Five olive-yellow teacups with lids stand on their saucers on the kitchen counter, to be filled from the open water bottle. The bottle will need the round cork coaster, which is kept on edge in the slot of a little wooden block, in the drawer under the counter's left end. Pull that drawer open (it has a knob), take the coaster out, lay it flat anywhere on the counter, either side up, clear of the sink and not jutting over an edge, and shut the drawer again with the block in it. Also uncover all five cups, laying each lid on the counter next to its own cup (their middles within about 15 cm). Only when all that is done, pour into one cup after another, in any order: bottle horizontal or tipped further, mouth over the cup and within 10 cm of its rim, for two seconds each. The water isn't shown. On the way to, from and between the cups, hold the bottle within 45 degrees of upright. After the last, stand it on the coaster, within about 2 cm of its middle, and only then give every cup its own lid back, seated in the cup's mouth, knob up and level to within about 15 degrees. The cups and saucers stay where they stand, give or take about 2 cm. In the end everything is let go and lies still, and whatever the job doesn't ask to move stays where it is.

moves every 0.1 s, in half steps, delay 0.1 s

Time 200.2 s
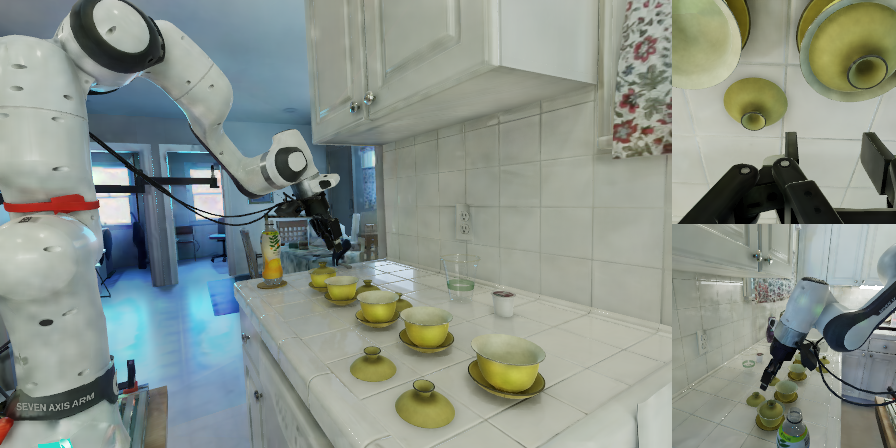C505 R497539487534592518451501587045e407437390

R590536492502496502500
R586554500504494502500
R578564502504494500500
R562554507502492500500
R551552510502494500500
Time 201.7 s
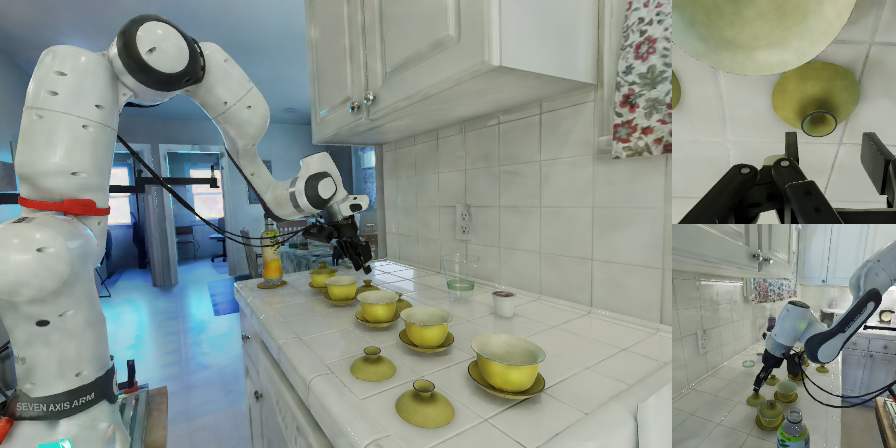C505 R514556482535592520449501586045e421442395

R521518511
R519514513
R517512513
R517510513
R517510513
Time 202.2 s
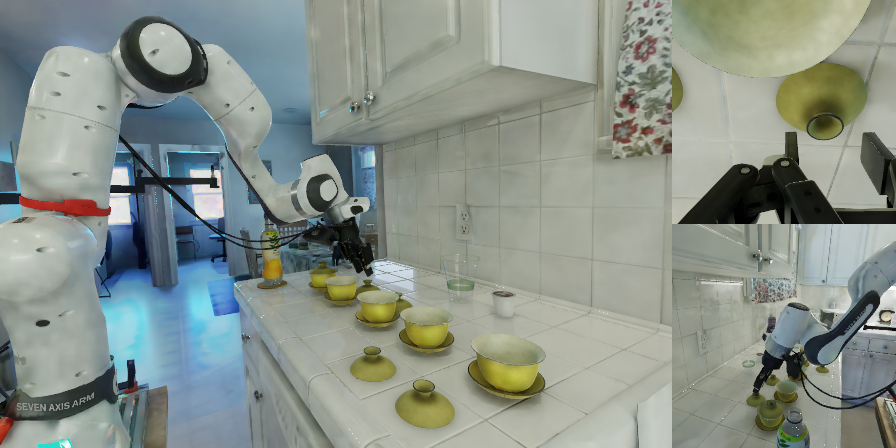C505 R515556482535592520449501586045e422443395

R515510511
R510510510
R506506506
hold
hold
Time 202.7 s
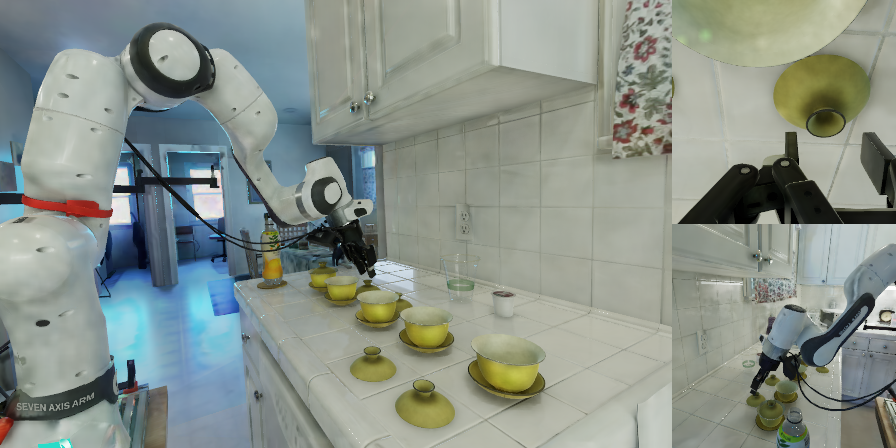C505 R517558484535592520449500586045e424445396

R498496498
R498496498
R498496496
R498496496
R498496496
R498496496
R496496496
R496496496
R500518498
R500538498
R500548500
R498554502
R498542504
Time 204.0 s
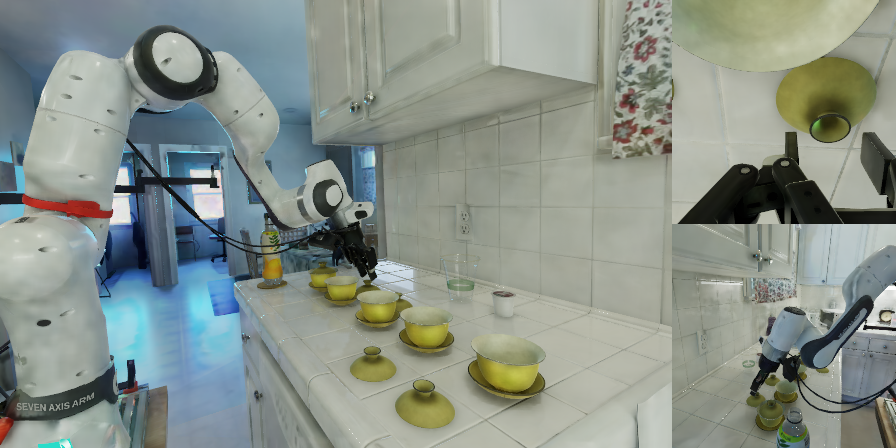C505 R517562483535591519449502586045e425445397

R498528504
R498514504
R498508502
R498506502502500502460
R498506502502500502460
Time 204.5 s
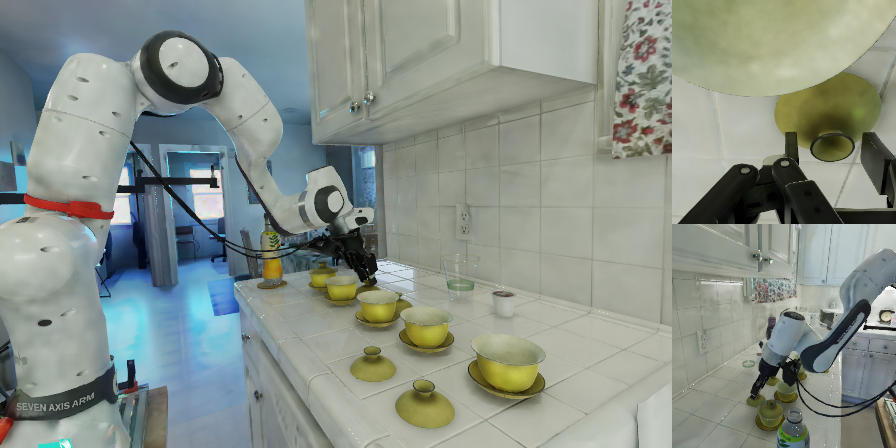C505 R517564483535592520449501586042e427446398

R498506502502500502460
R498508502502500502467
R498508502502500502472
R498508502502500502472
R498508502502500502472
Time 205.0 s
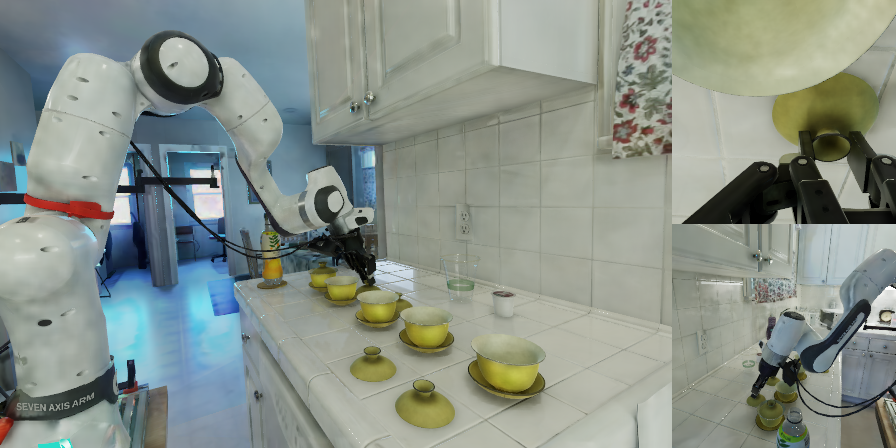C505 R517564484535592520449501586028e427446398

R498508500
R498508500
R496508500
R496508500
R496472500
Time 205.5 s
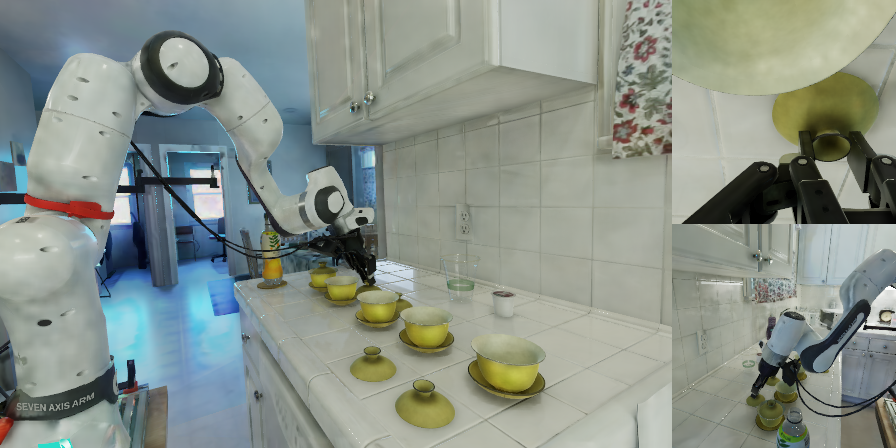C505 R517564484535591520449500586028e427446398

R496436500
R496396498
R500358494
R480368467494498496490
R459392444494498496490
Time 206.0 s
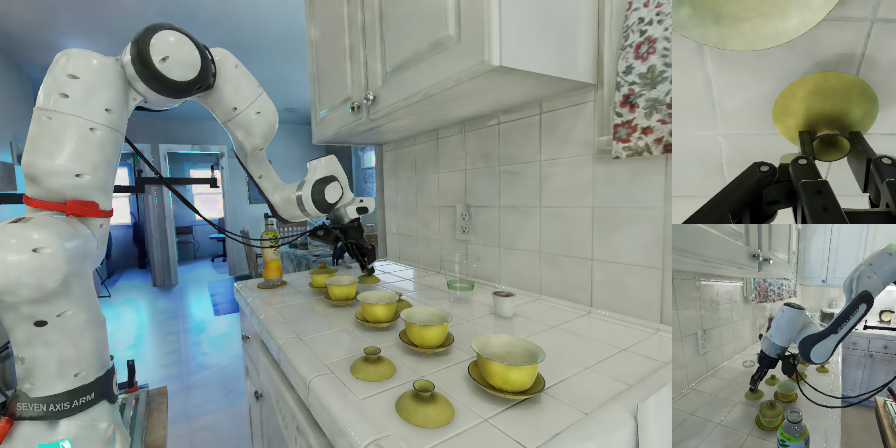C505 R517551485534591523450497586028e422443395

R451430434492498498490
R438460419492498498490
R430474411492498498490
R430478409494498498490
R432476415
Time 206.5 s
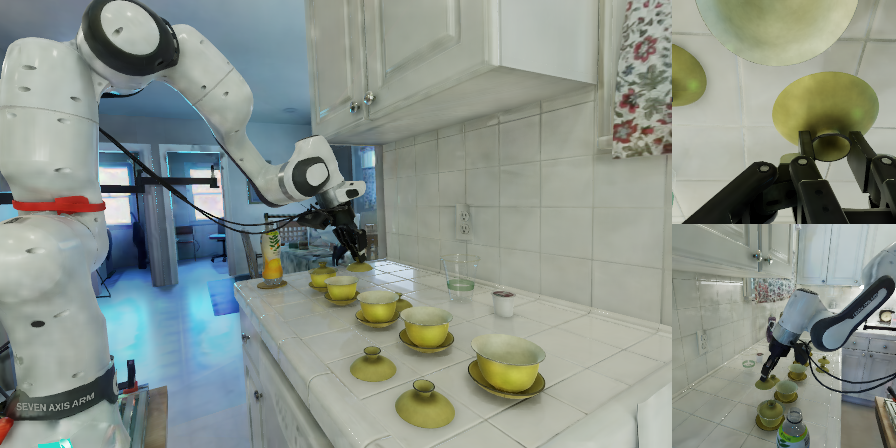C505 R509546475533592521450498587028e410438389

R442476425498498496490
R451476436498498494490
R461476446498498494490
R470476455498498494490
R480474467500498494490
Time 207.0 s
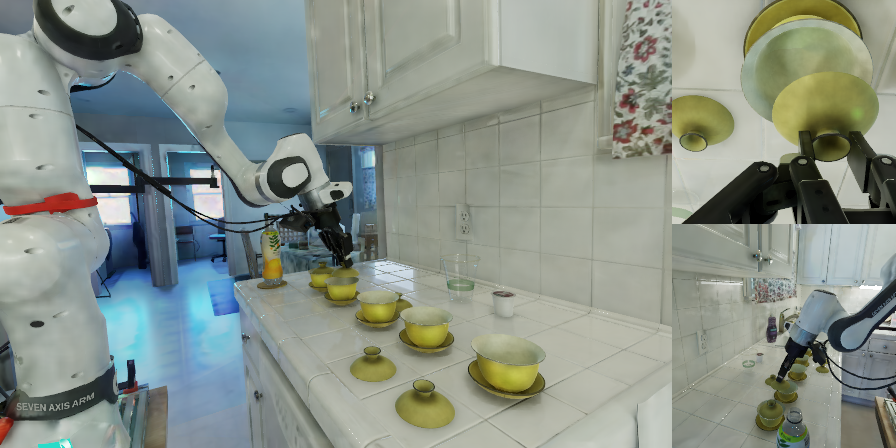C505 R500546465533592520450499587028e401435385

R489480474500498494490
R493486480
R495492484
R497494486
R499496488
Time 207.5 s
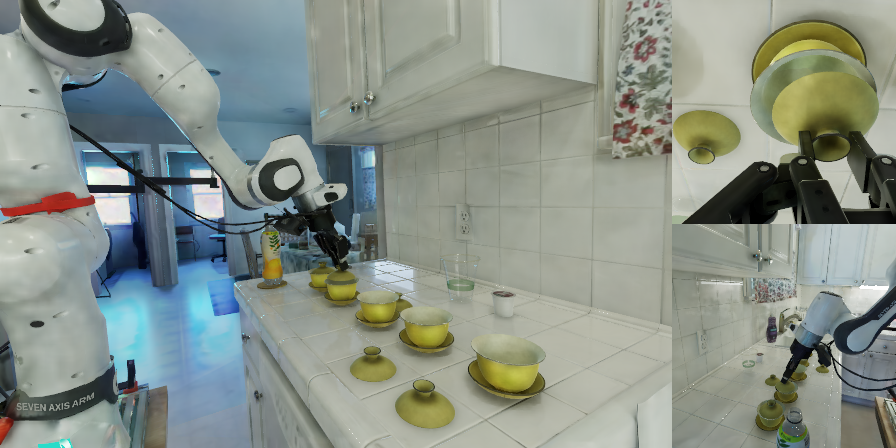C505 R498548463533592521450499587028e398434383

R502494490
R504490492
R506486494
R508484496
R508482496
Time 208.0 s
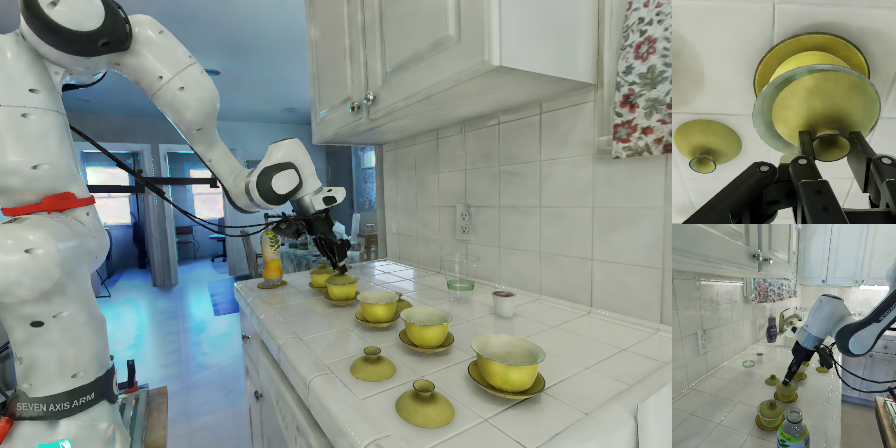C505 R497549462533592521450498587028e398434383

R506484496
R506484494
R504486496
R500492498
R498496498
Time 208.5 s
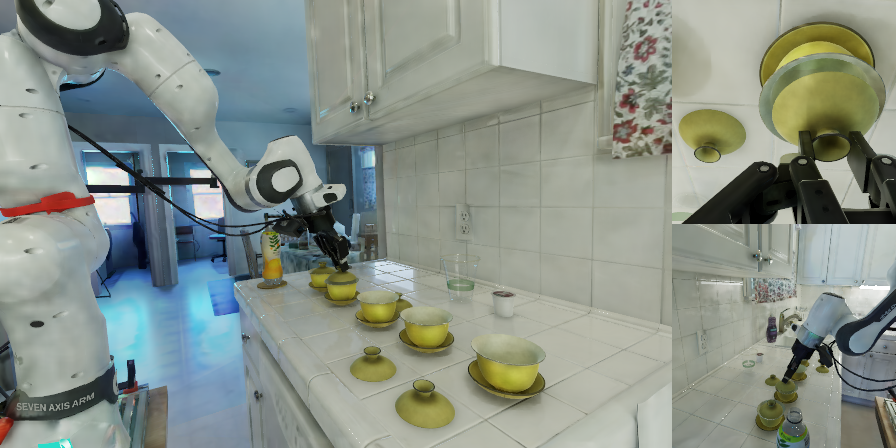C505 R499547461535591521449500586028e397434383

R496502500
R496504500
R494504500
R494504500
R496504498
R496504498
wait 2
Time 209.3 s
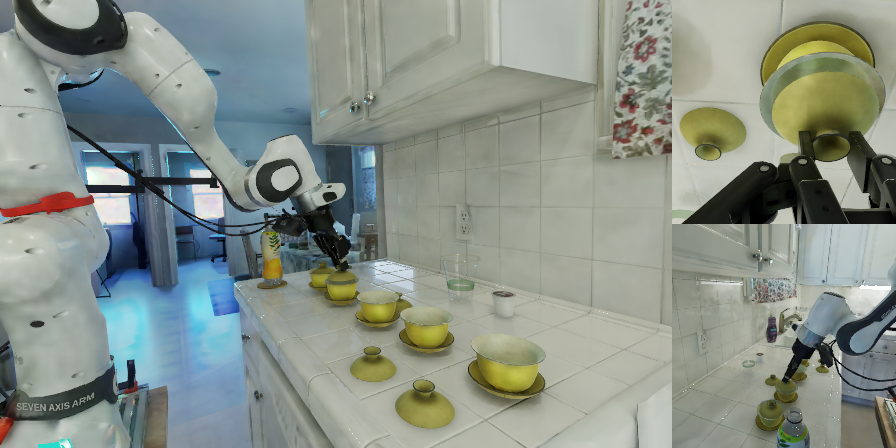C505 R498547461535591521449500586028e397434383

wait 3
R502506500
R504512500
R504518500
R504522502
R506524506
R508524508
R510520508
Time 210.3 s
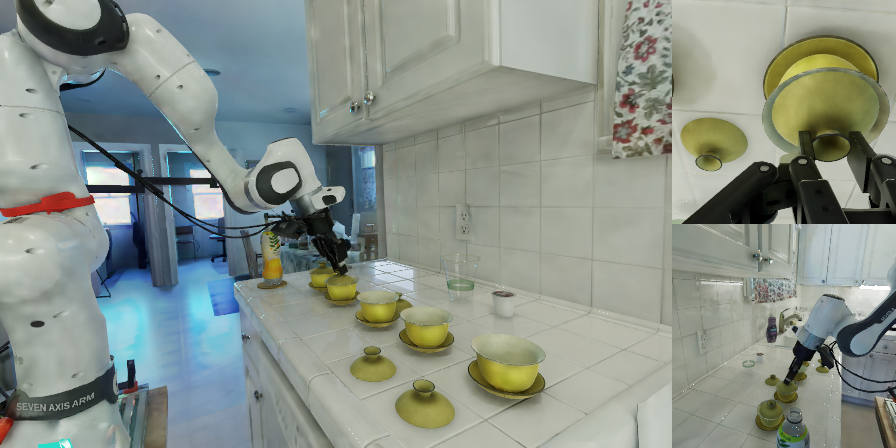C505 R497550460534592519448501586028e398434383

R510516508
R510514508
R510514508
R510512508
R510510506
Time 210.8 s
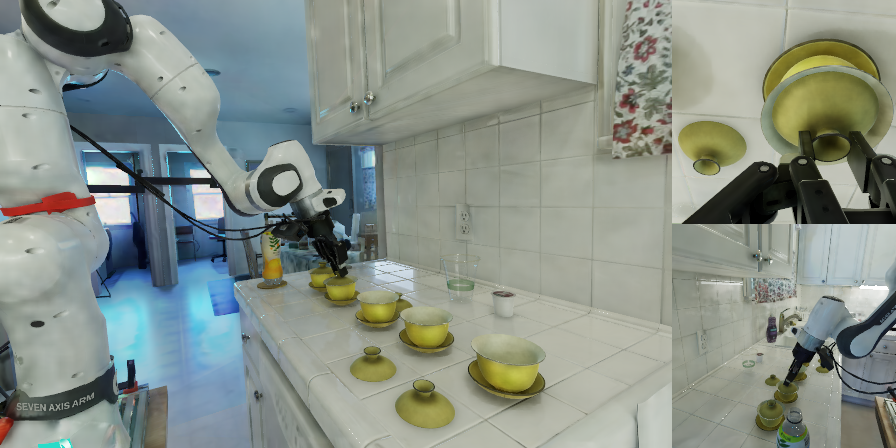C505 R497551460534592519448501585028e399434383

R508510506504502498518
R508510506504502498518
R508508506504502500518
R506506504502502500511
R506502502
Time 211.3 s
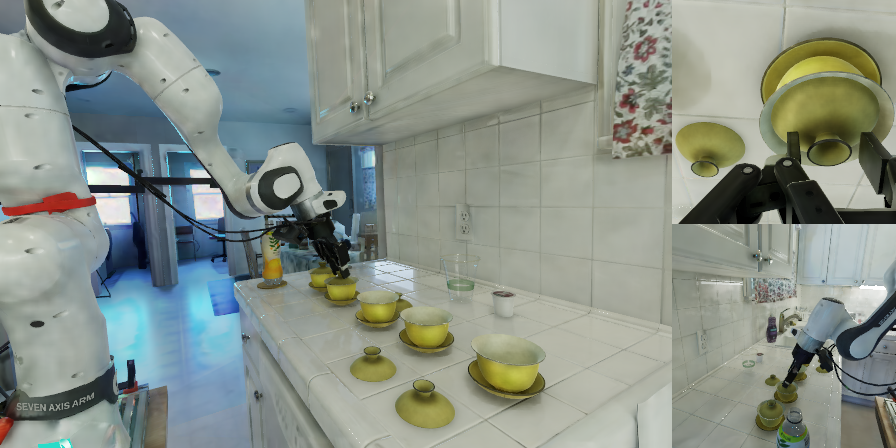C505 R498552461534592520449500586046e400435384

R504498504
R502494504
R500494504
R500494504
R500494504
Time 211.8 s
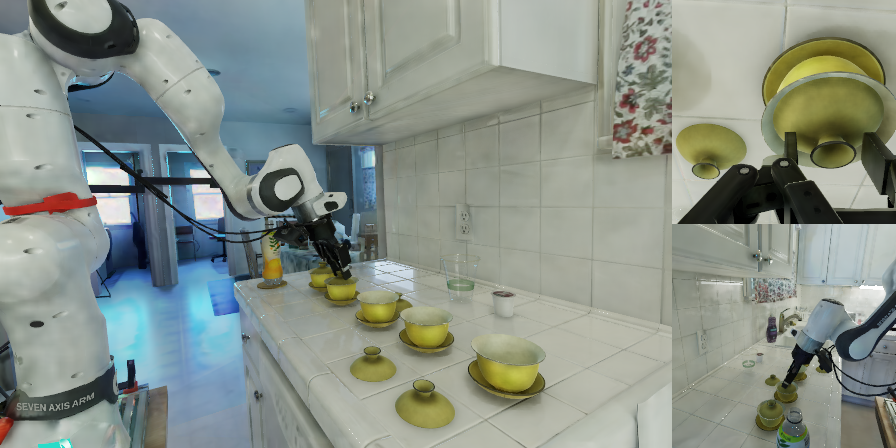C505 R498552461535591520449500586046e400435384

R500496502
hold
R502466498
R502434496
R525412485
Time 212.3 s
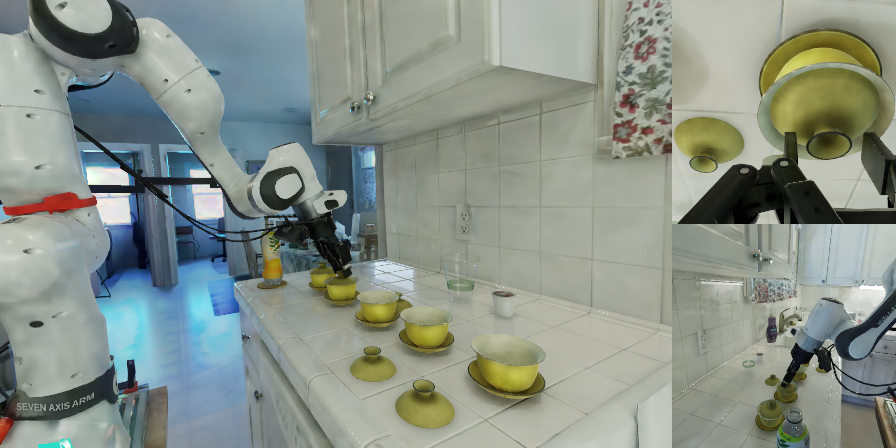C505 R500550462536591521449500586046e400435384

R547402474
R566428465
R578460460
R574490464498496506500
R577516470498496506500
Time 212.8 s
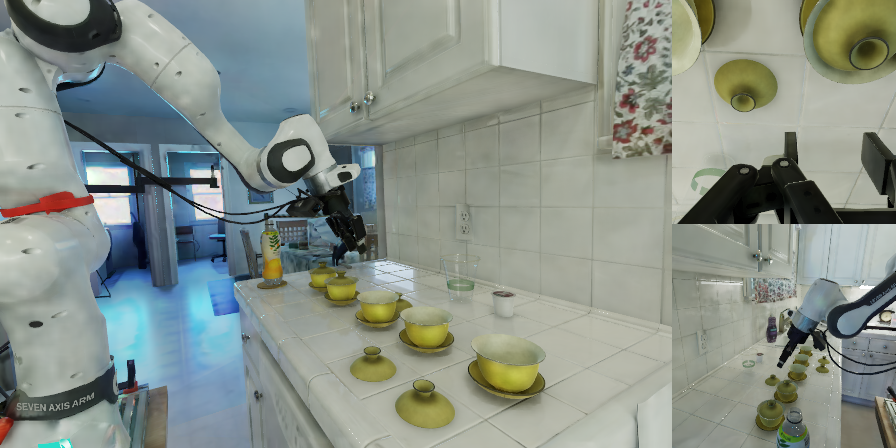C505 R512535456538590520451501587046e399434382

R581530474500494508500
R575536480500494508500
R569554485500494506500
R560566489500494504500
R550572496500494504500
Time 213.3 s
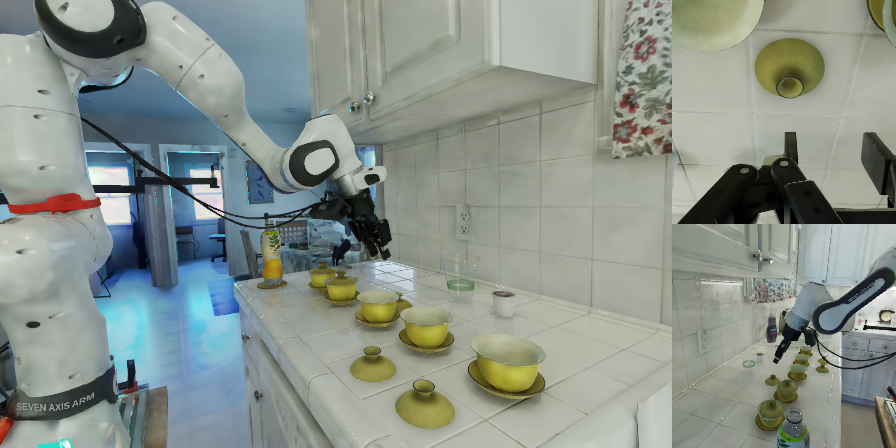C505 R524541450535592519451501587046e408436384

R536556500502494502500
R530550503
R524542501
R520540501
R518538499
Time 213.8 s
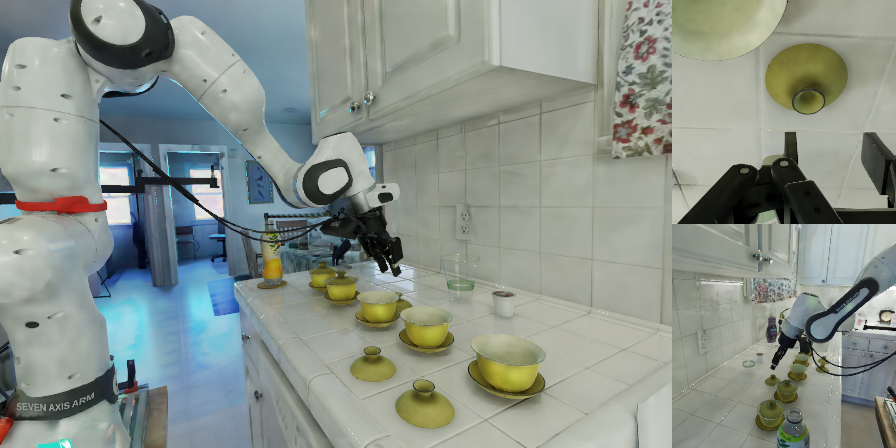C505 R528551450534592519451500587046e416439386

R516534499
R516530499
R516526497
R514524497
R514524497
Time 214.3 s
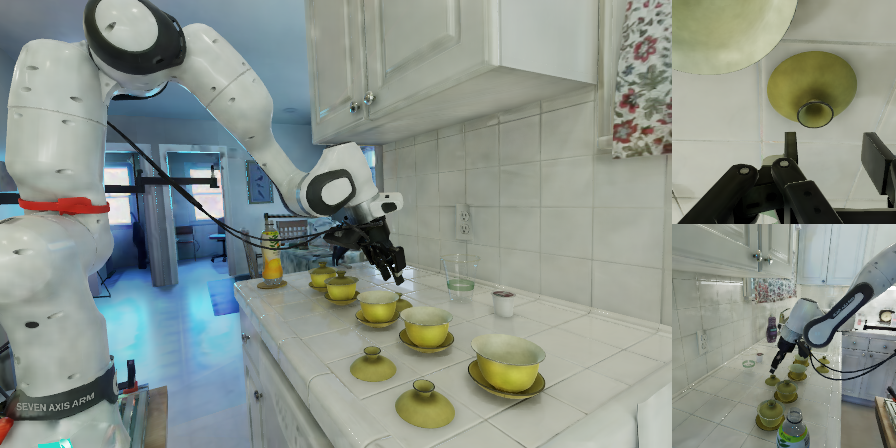C505 R530555450534592520451499587046e420440387

R512522497
R512516497
R510512498
R510508498
R510508500
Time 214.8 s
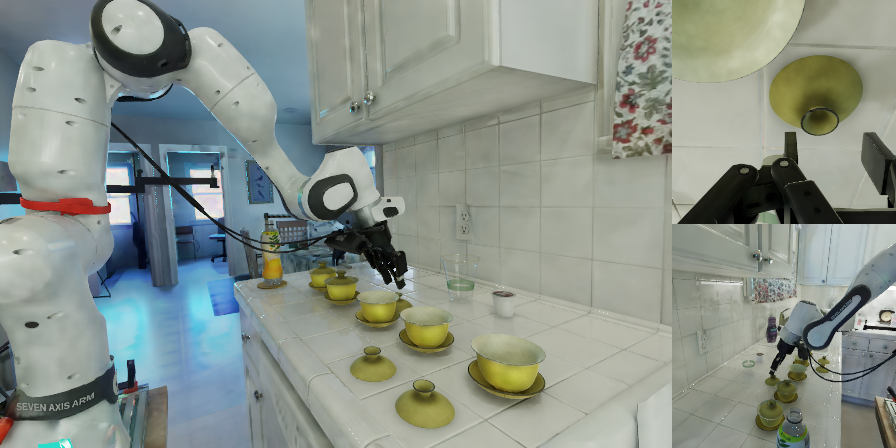C505 R530557450534592520451499587046e421441387

R508508500
R506508500
R502506502
R500502504
R498500506
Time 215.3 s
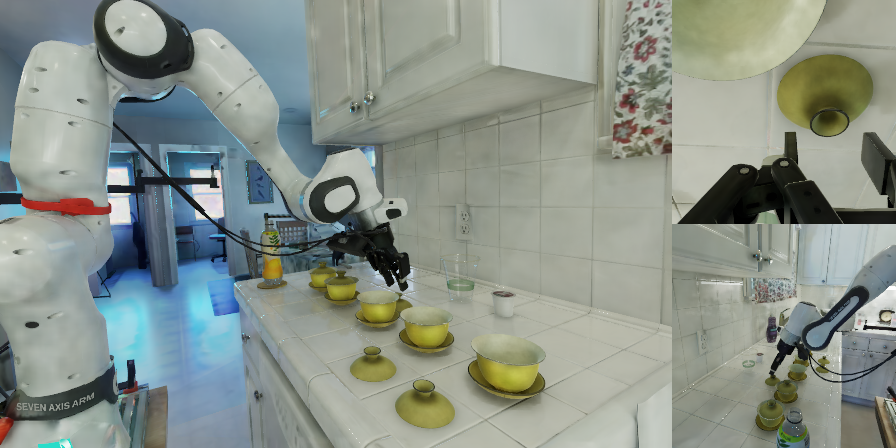C505 R532558449534592520449500586046e422441388

R498498506
hold
hold
hold
hold
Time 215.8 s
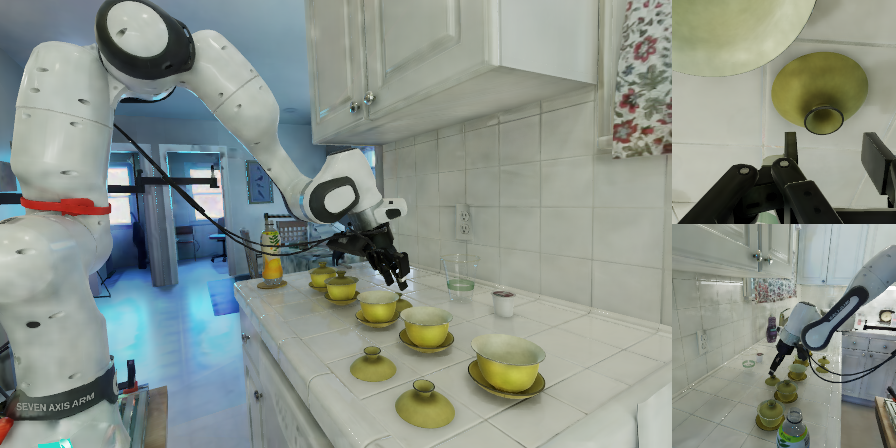C505 R532558450534592521449500586046e423442388

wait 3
R500520500
R502540500
R502548500
R502548500
R500532500
R500516500
R498502500
